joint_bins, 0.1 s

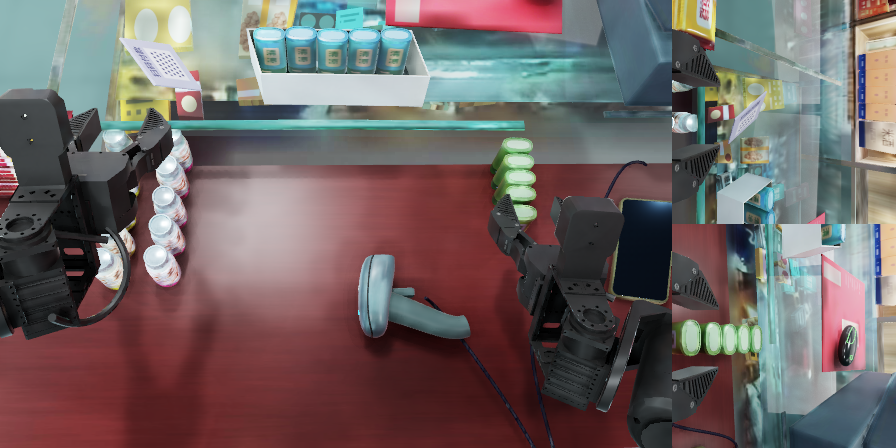R joints -31 -75 64 -134 -84 0 -60, 468 -260 115, 81 -5 -58, -6 -100 0, 55. L joints 95 106 85 -135 107 8 63, 519 210 231, 82 0 -57, 1 -100 0, 56. Camera 149 2 868, 37 -3 -93, -1 -100 2

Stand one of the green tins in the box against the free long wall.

129 130 129 131 130 127 129 132 128 128 128 128 128 128 128 133
